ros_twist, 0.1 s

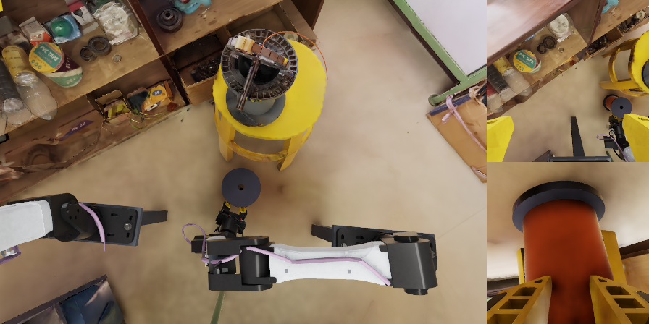R 66 20 107, 73 -9 -68, 26 95 15, 33. L 273 355 785, 43 0 -90, 2 -100 1, 94. Camera 57 -12 1041, 18 2 -98, 9 -100 0

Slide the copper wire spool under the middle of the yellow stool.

right_twist: {linear: {x: 0.010, y: -0.001, z: 0.001}, angular: {x: 0.00, y: 0.00, z: 0.00}}
right_gripper: {position: 0.033}
left_twist: {linear: {x: 0.000, y: 0.000, z: 0.000}, angular: {x: 0.00, y: 0.00, z: 0.00}}
left_gripper: {position: 0.094}
